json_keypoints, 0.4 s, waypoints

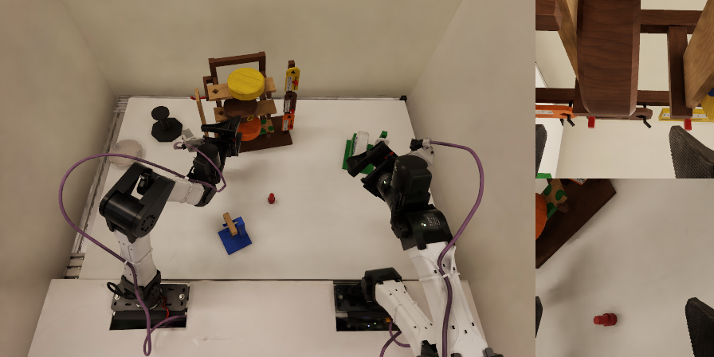R 266 -256 279, 90 6 -42, -23 -77 -59, 82. L 469 80 190, 99 -14 -2, 2 -1 100, 72. Camera -166 -8 964, 50 -1 -86, 0 -100 1
{"right": {"points": [157.4, -263.1, 330.3, 277.6, -216.9, 309.7, 254.0, -295.9, 249.0]}, "left": {"points": [349.9, 97.4, 192.5, 469.6, 79.9, 235.9, 467.6, 80.7, 143.6]}}

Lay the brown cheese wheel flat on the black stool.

{"right": {"points": [157.4, -263.1, 330.4, 277.6, -216.9, 309.8, 254.0, -295.9, 249.1]}, "left": {"points": [387.1, 92.9, 188.6, 506.3, 78.6, 234.3, 506.2, 78.7, 142.5]}}
